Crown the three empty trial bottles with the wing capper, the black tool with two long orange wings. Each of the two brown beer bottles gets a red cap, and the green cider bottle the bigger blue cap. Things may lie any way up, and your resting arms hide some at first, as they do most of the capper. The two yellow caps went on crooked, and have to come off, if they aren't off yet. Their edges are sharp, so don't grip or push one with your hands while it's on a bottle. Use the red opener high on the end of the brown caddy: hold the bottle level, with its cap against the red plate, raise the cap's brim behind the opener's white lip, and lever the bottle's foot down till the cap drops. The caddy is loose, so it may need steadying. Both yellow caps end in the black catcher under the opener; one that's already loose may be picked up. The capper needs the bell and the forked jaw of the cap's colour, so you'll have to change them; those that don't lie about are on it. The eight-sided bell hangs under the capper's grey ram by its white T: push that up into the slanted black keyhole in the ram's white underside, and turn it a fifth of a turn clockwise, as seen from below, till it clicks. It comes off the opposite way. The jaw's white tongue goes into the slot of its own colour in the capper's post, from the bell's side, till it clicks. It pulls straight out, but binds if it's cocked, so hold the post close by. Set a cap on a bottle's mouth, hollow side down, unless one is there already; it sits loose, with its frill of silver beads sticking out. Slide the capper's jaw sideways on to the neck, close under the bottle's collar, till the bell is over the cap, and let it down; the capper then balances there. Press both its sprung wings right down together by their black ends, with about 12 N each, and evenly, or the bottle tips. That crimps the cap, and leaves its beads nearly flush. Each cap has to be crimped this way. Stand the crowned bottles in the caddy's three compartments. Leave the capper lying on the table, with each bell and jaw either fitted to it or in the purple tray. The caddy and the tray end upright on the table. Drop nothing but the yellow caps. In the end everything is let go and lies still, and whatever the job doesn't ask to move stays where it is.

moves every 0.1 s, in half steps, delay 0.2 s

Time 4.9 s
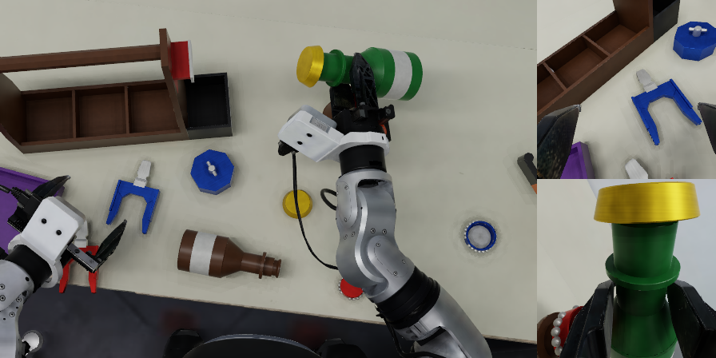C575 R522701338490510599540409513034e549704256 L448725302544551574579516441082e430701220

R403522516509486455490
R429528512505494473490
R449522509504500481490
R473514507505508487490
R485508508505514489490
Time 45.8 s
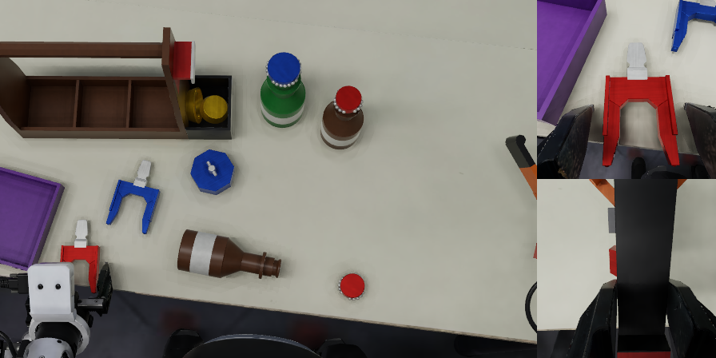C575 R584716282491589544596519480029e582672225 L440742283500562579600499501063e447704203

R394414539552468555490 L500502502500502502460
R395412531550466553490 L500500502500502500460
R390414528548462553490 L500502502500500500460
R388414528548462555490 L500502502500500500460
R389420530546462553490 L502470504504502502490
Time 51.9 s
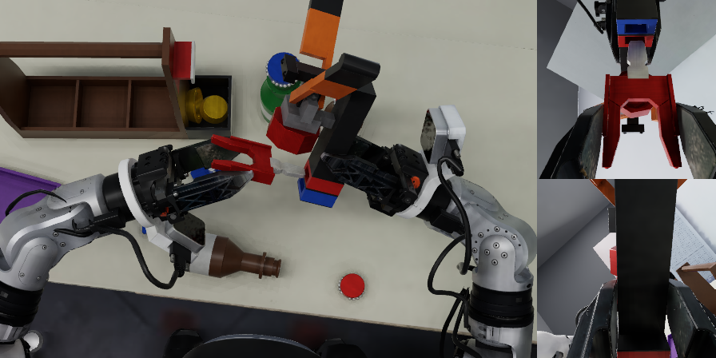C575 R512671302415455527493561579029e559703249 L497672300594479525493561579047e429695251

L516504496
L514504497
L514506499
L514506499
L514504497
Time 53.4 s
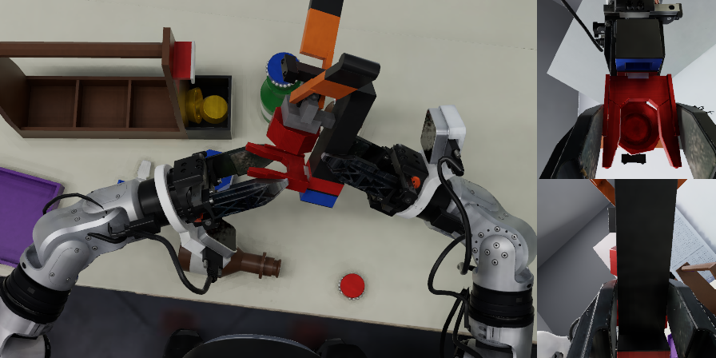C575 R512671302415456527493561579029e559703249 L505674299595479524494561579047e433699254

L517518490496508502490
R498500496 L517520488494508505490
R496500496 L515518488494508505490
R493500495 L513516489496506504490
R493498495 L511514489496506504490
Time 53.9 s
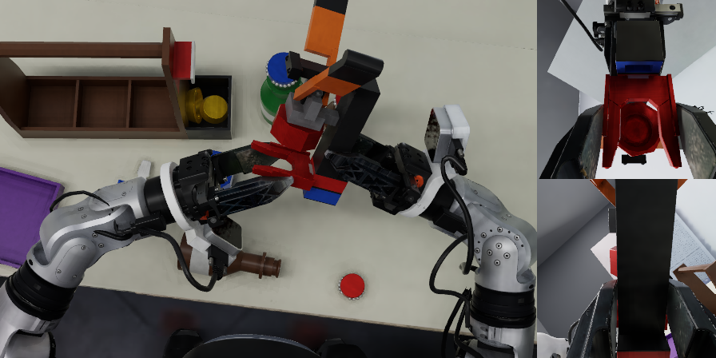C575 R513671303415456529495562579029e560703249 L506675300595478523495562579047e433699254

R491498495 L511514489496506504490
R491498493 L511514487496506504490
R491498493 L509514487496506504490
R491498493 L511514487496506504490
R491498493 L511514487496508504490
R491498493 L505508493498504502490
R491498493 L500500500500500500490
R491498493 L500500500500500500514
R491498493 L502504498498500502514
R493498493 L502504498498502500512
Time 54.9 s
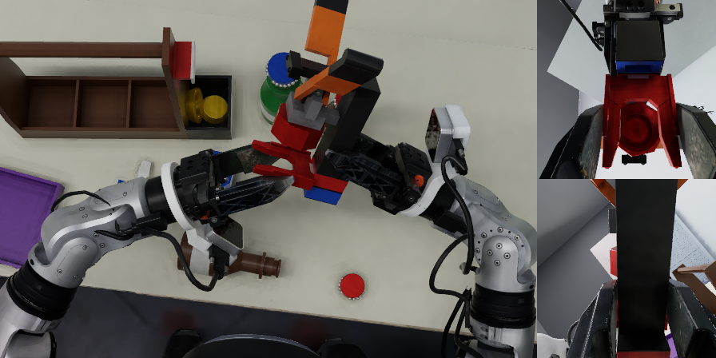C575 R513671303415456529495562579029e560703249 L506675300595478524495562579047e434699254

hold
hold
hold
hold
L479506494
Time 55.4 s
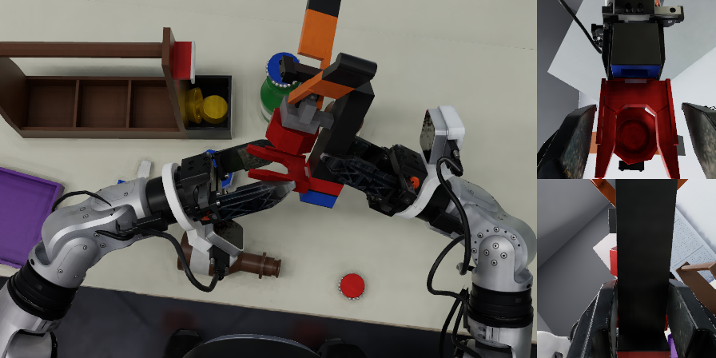C575 R512671302415456528493562579029e559703249 L507675300595478523495562578059e433699254

L457510491
L442512488
L442506484
L442502502481498488500
L440498520459494478500
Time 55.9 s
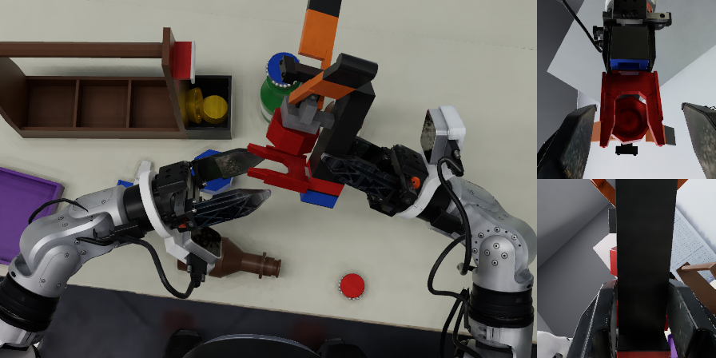C575 R512671302415456528493561579029e559703249 L500678298595479523495563577059e430698249

L447502534434494465495
L454512539421492460495
L468522542415492457493
L480530538411492455495
L494536537411494453494
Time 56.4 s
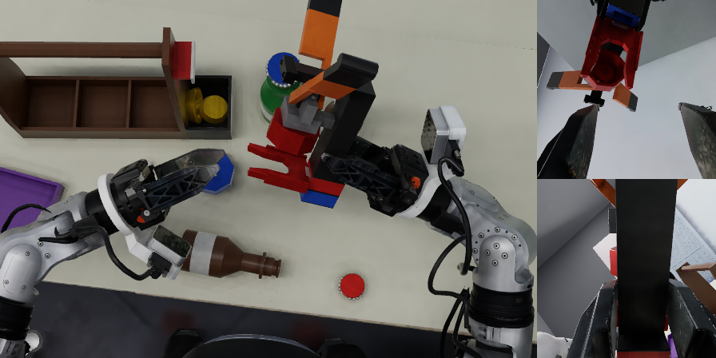C575 R512671302415456528493561579029e559703249 L488680304589473538507588547055e427697244

L500540536409492453500
L512548537409492455495
L521552532409494455500
L537558528411494455494
L545564527409494457500
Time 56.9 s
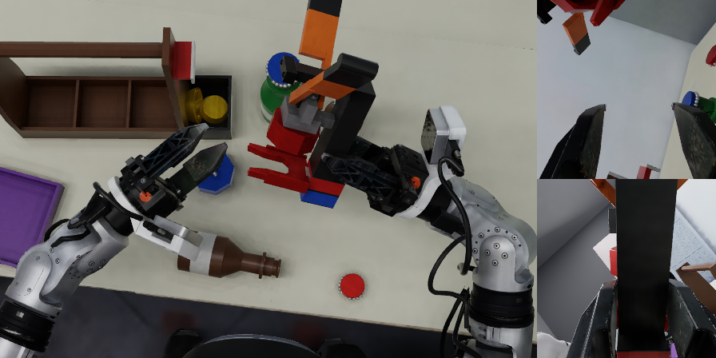C575 R512671302415456528493561579029e559703249 L487690313576479562538592486046e431701242

L559570524409494457500
L567574521411496457500
L580582518411496459500
L588586515414498463500
L587586509424498470500
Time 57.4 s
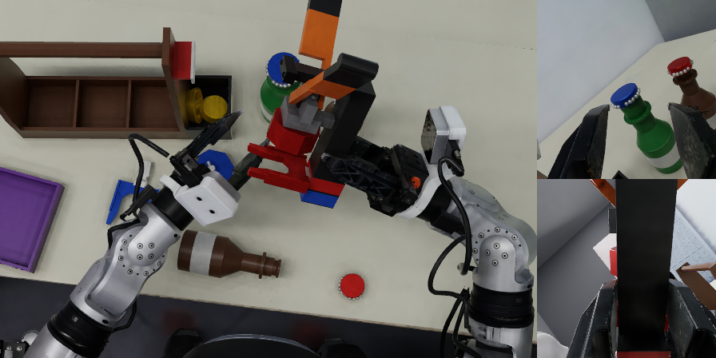C575 R512671302415456528493561579029e559703249 L498705320567500574566546441041e441709245

L583580503437498477500
L554550498464500488500
L528524495486502498500
L510504495
L511496493
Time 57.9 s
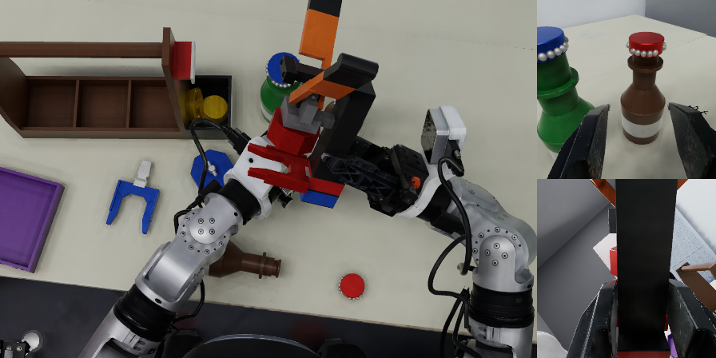C575 R512671302415456528493561579029e559703249 L513720322566520572574501432041e455714250

L511496493
L511494493
L510494495
L506494497
L504496498
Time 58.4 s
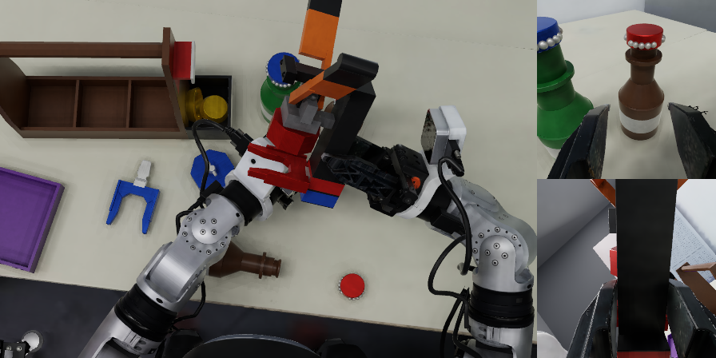C575 R512671302415456528493561579029e559703249 L514721321567521572573501432041e455714250

hold
hold
hold
hold
L516504516
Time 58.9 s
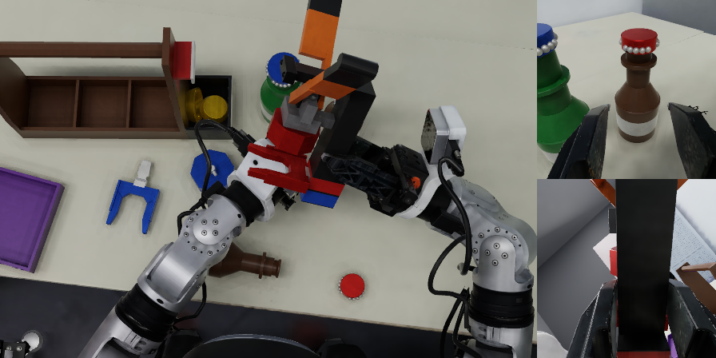C575 R512671302415456528493561579029e559703249 L515720321567520571573501431041e456714251

L534508533498500498500
L543516544
L543524544
L534524537
L525520528
L514514517
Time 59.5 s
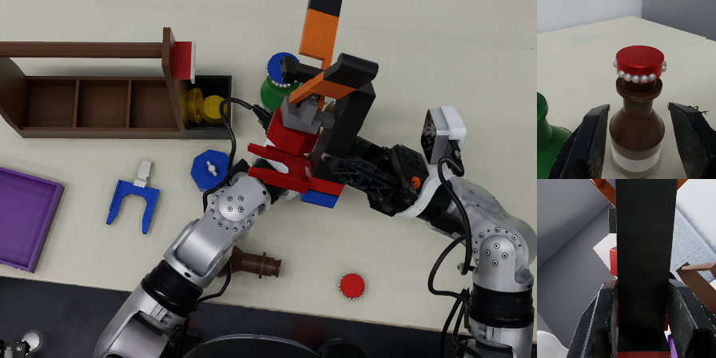C575 R512671302415456528493561579029e559703249 L523720328568519571572500431041e463712257

L507510511
L503506506500500500460
L502502502500500498460
L502498502500500498474
L502498502500500500477
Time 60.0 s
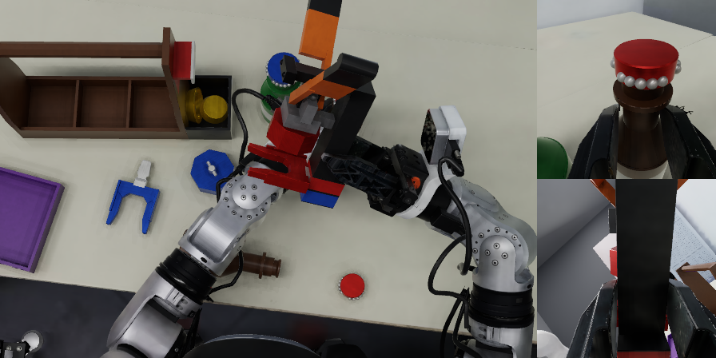C575 R512671302415456528493561579029e559703249 L525723331567521571573500431025e466710259

L502498502500500500477
L500498502500500500477
L500472498
L497446494500504500490
L490444461502524498490
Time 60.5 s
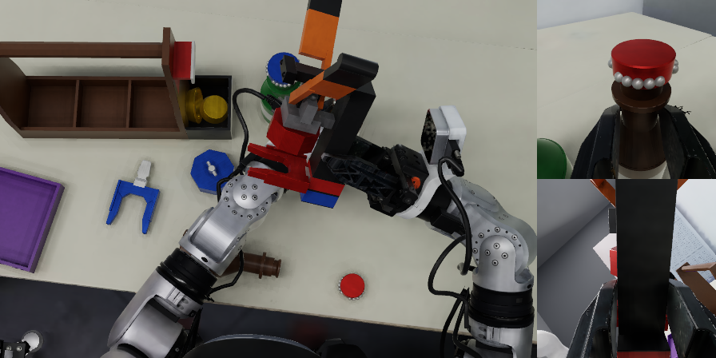C575 R512671302415456528493561579029e559703249 L525723331567521571573500431024e465710259

L482450429504542496490
L491484435504536496490
L506510457504524496490
L512522481505512493490
L506526495506504497490
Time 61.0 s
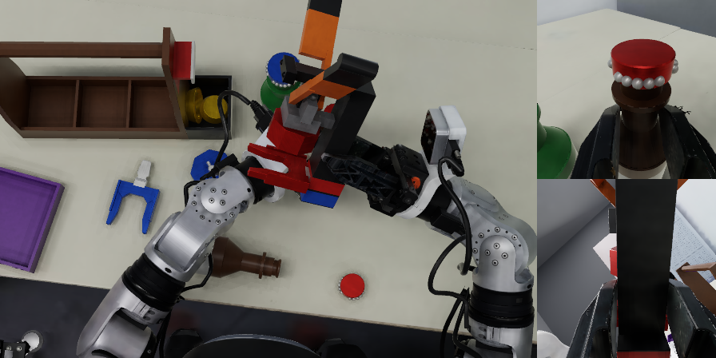C575 R512671302415456528493561579029e559703249 L521719322578524558560500420024e458711258

L502514500
hold
hold
hold
hold
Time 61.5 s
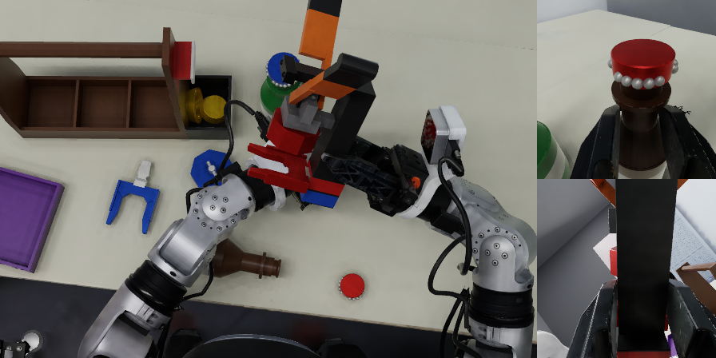C575 R512671302415456528493561579029e559703249 L523723321580522556557500418024e458712256

R500478500502508496490 L500498498500500498518
R502458498503518492490 L500500500500500498518
R505442493506528485490 L500500500500500500514
R509442491508536481490
R511456491509548475490 L498506500
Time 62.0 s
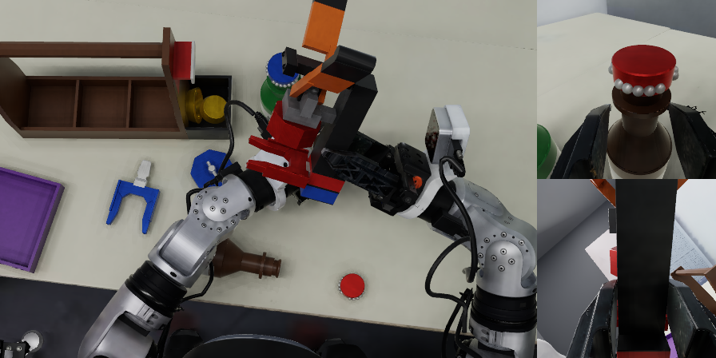C575 R512667303415459533501561579029e560703249 L523722321580520556557501418039e458712256

R513466491511556471490 L498504500
R515488492511564469490 L474496483
R519502494513568468490e497516476 L450490465
R519528494513568466490e484530463 L435478453
R524544497515570466490 L437468452
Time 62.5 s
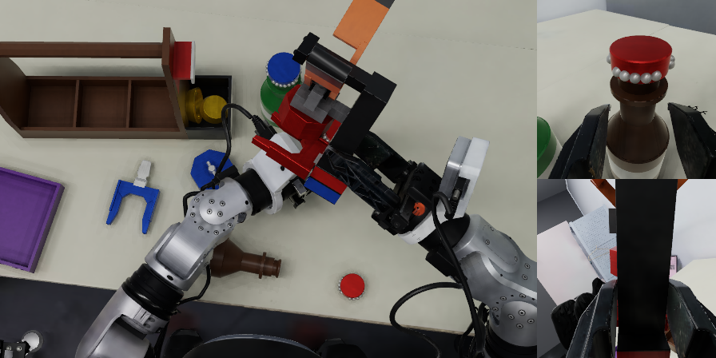C575 R514660300426473561544549575029e562703245 L520723319580522556557501418040e456712254

R522552502511560471490 L445460472509496487500
R518546502508548477490 L451454491514490478500
R514544502506538481490 L468464503514490482500
R514546501506534483490 L483478506509494491500
R512552499508534483490 L494490503
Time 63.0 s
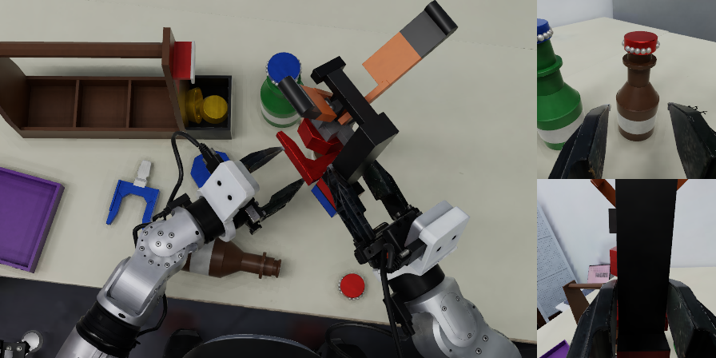C575 R517669299450481585579531553029e558710236 L508718312579515559560500420040e447713244

R505544489515532486490e502502439 L494496503
R507546489515532488490 L496498500
R507552489512532483490 L496498500
R509568493512534483490
R509580491512536479490
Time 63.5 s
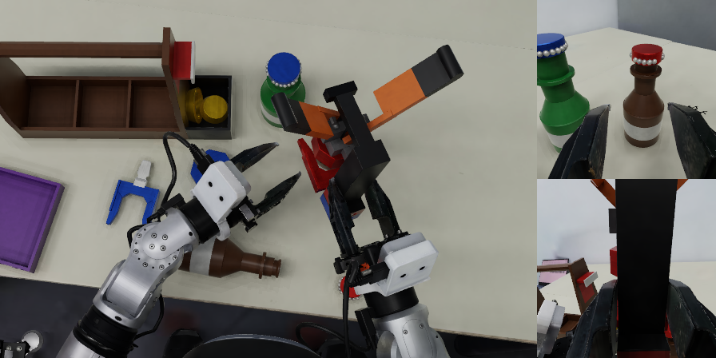C575 R520683298469484594592519534029e560709222 L507716313579512561561500421040e446713243

R507586491510534481490
R503582488510528481490
R501578488510522485490
R499574486509520487490
R495544488507512493490
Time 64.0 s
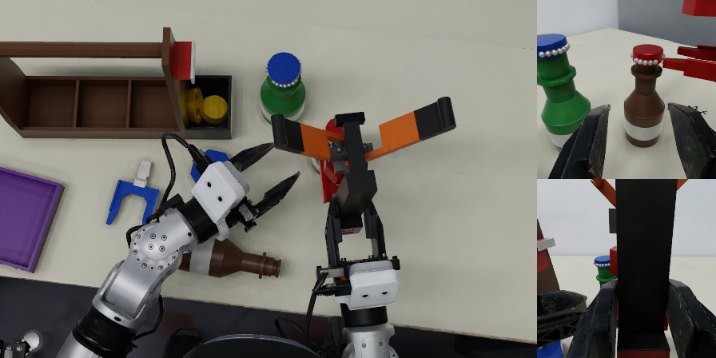C575 R522702298490482598599505511029e553711214 L506716313579512561561500421040e446713243

R493518487504504496490
R493500489
R493496489
R493496491
R493496491
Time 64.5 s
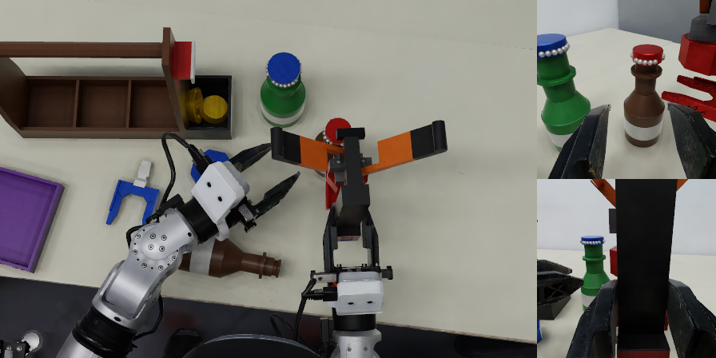C575 R523710298496480598600500504029e550712213 L506716313579512561561500421040e446713243

R493496493
R495496494
R498496496
hold
hold
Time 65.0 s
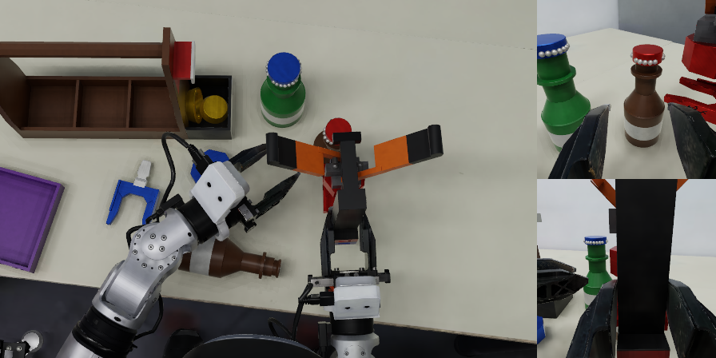C575 R522710297495480598600499505029e550712213 L506716313579512561561500421040e446713243

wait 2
R501496512502498502490
R500492522502494504490
R502496520502496504490
R503506510
R504508520
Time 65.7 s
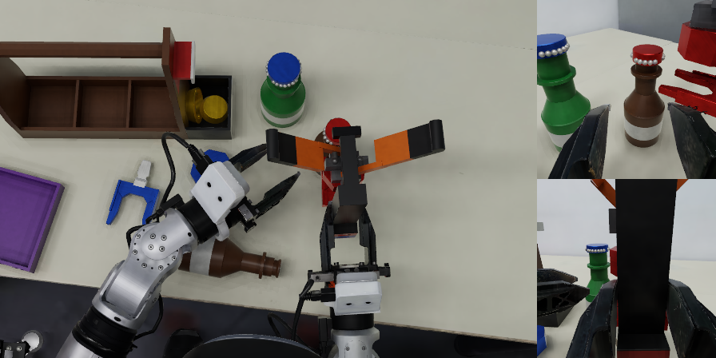C575 R522708298494477597600501506029e550713214 L506716313579512561561500421040e446713243

R502502534
R501504544
R501510544
R502512540
R504510536
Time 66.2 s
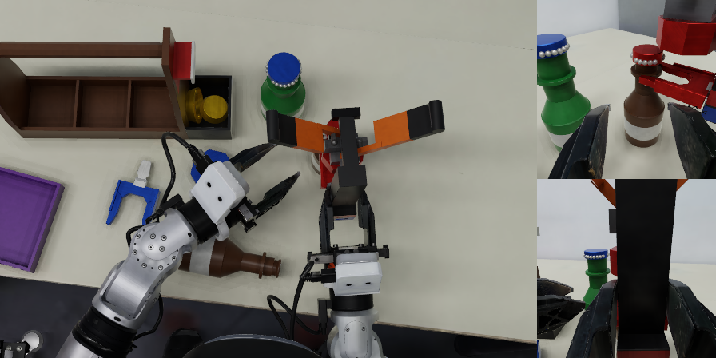C575 R521707304493476597600501507029e549714219 L506716313579512561561500421040e446713243

R504512534
R504512534
R505512524
R505510513
R505512506
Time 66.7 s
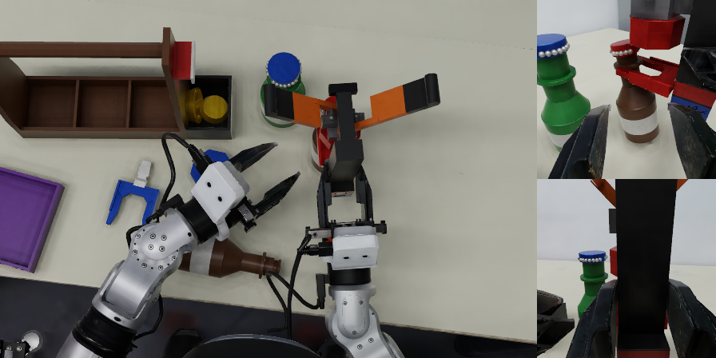C575 R521707310493476597600501507029e548715225 L506716312579512561561500421040e446713243

R505512506
R505514506
R502514504
R502514504
R502514504
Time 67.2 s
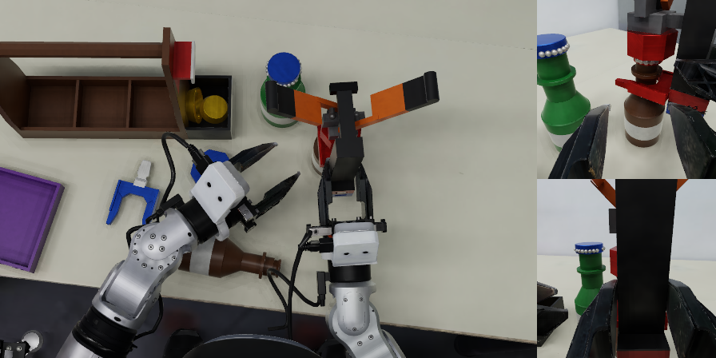C575 R522710311494478597600501507029e548715226 L506716312579512561561500421040e446713243

R502510504
R500504504
R501504506
R501502506
R502502504
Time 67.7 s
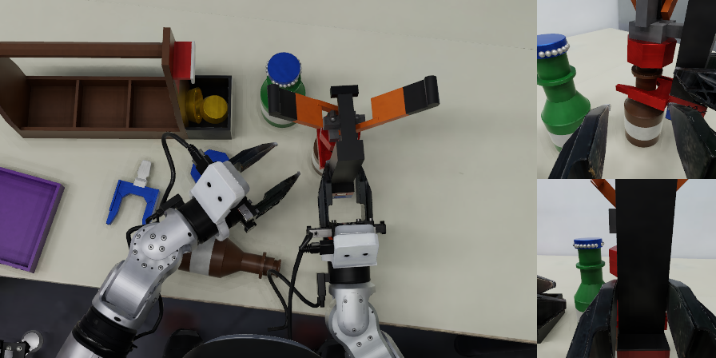C575 R522712311494477597600502507029e547715226 L506716313579512561561500421040e446713243

R502502504
R502502504
R502502504
hold
hold
hold
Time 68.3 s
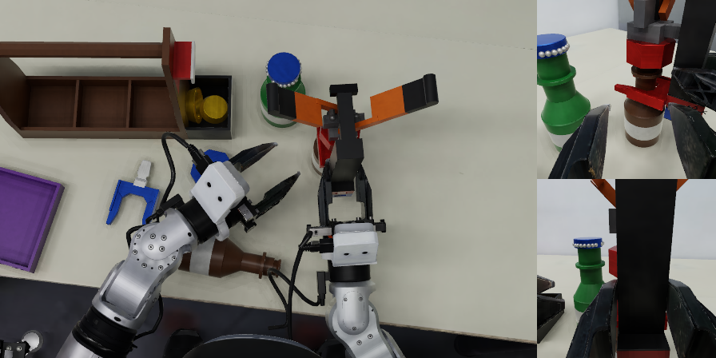C575 R522712312494477597600501507029e547715226 L506716313579512561561500421040e446713243

R500502500498500500522 L498466500492498497492
R500502500498500502522 L494434499485496494492
R500502500498500500518 L489396489483492496479
L486378481484490500483
L487378469493490507481
L488394461499492512489
R504512457 L483396476509488509490
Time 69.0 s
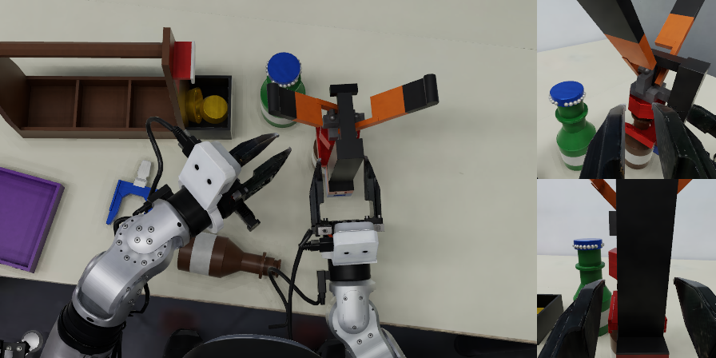C575 R522712312494477597600501507049e547715225 L505696312576513564565493425013e447710251

R505520417 L479390494517486506500
R515482430504478500490 L491434533509488505500e515444563
R523436467510454499490 L508478559496494504500
R542402502504438498478 L516504577492494501500
R556390514497436494483 L516506573496494500500
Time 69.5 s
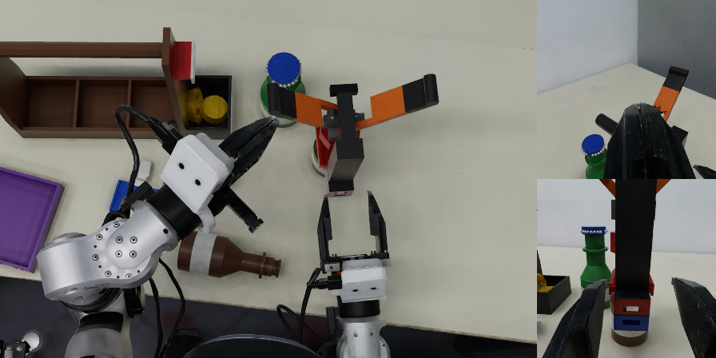C575 R524713301486479597599498514044e553711218 L503671311570508571571503430000e456700270

R554378532485434488476 L511504547
R549374543478434482484 L507502525e484488504
R555366540468442485485 L503500510e484488504
R568366533463454490493 L502500504
R553392545468474499500 L504502504
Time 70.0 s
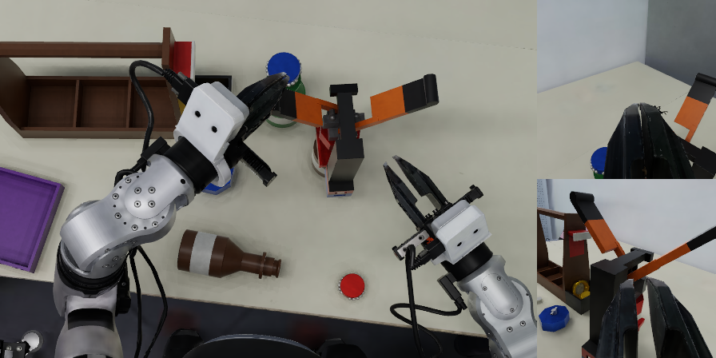C575 R533690306436494576577490564004e577689227 L505672321568510573573502432000e453698271

R535416561477488507500 L499502506
R510466573485498508500 L498500504
R501502580488506503500 L500498504
R506512556494510499500
R515504529498508498500
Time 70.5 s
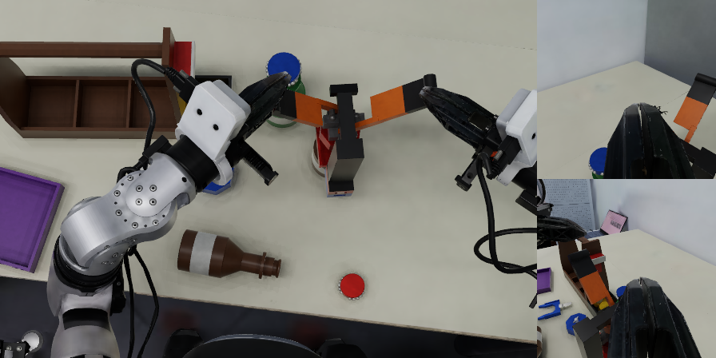C575 R536671318421506561561501579000e579674243 L505672321568510572573501431000e452697271

R521492512502508500500
R519482508504506502500
R515480506506506501500
R515480506506506501500
R513482505506504501500
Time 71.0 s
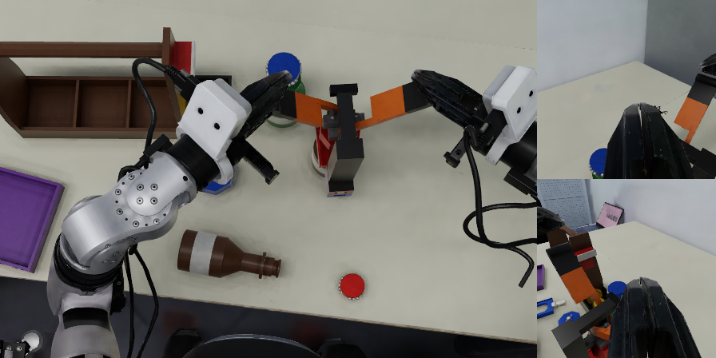C575 R536674322422510562562503578000e577676248 L505672321568510572573501431000e452697271

R508488503
R506492501
R502494500
hold
hold
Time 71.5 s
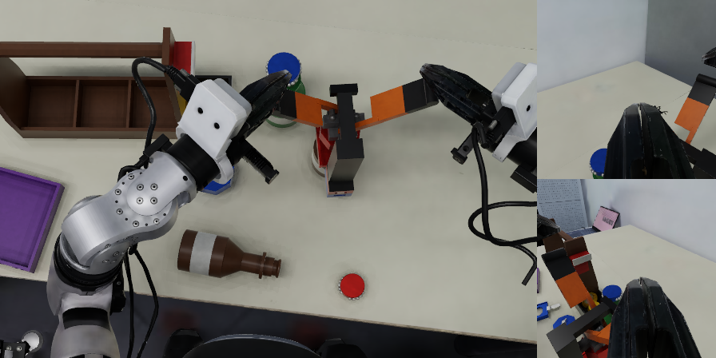C575 R537672323423508564564502577000e577676248 L505672321568510572573501431000e451697271

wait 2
R494512501 L504514498
R488522499 L508526497500500502500
R488530497 L508532497
R490532497 L508528495
R502534500498498498500 L494528497500502502500
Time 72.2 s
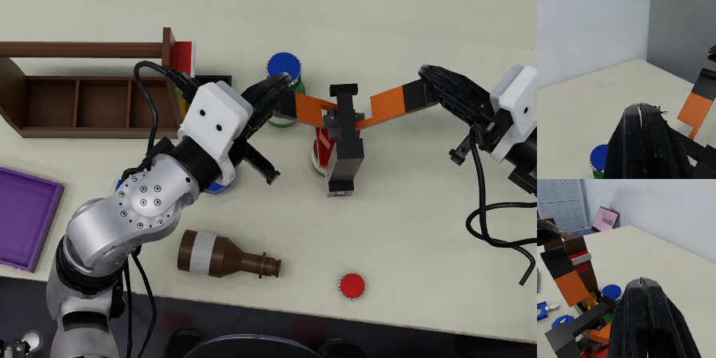C575 R537674323423507564564502577000e577676248 L506675321567511573574501432000e451698270

R512536501495496494500 L483528496496502504500
R526548501491496491500 L471542493491504507500
R530560503487496487500 L465554492487504509500
R528572499484494486500 L465564490485506510500
R526580495482494484500 L470568487485506512500
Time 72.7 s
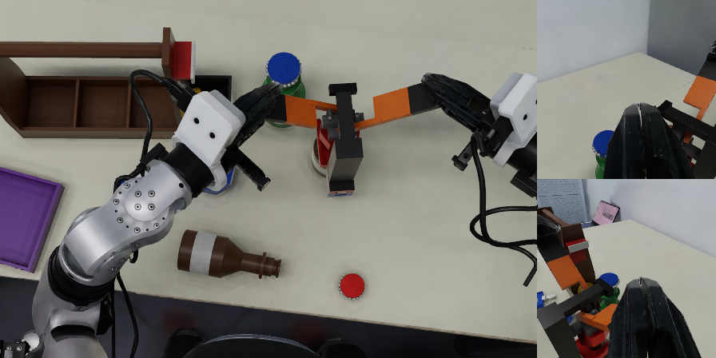C575 R540680323423510563563500578000e576678247 L502682321568514572573502432000e446701265

R519584492484494484500 L481572488485506512500
R513588491484494484500 L489576489485506512500
R505586489484492486500 L497574490485508512500
R499582488484492486500 L501572490485510512500
R493580487487492487500 L505570489487510511500
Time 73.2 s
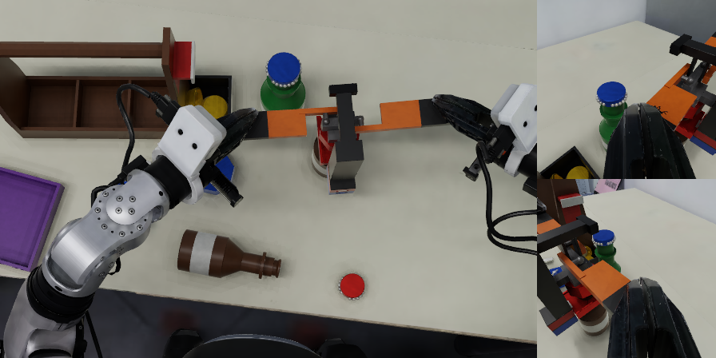C575 R544694322422524558560500580000e575680249 L497696319568527568570501429000e440702258

R488582485487490487500 L507574487487510511500
R484592482483490488500 L508584483483510512500
R481596476480490486500 L510588481481510512500
R483590472481492488500 L508586477481506512500
R482594466479494490500 L507586471481506512500
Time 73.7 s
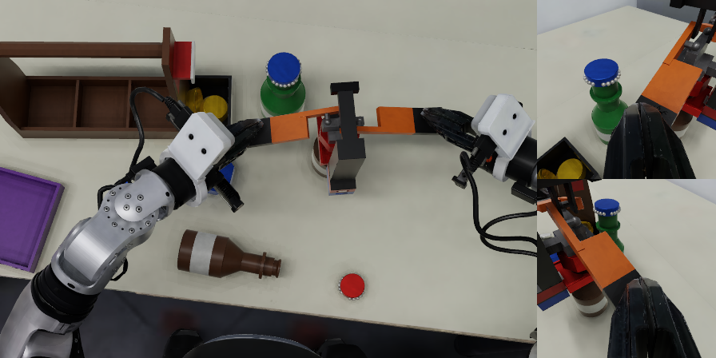C575 R543703322421530554556495583000e573684251 L498705320571530564566503425000e439703256

R484592461477494494500 L503586468479504510500
R484586461479494494500 L501578468481504508500
R486574465479494496500 L501566470481504508500
R486572465475494497500 L501562470479506508500
R486570465474494497500 L499562470477506509500
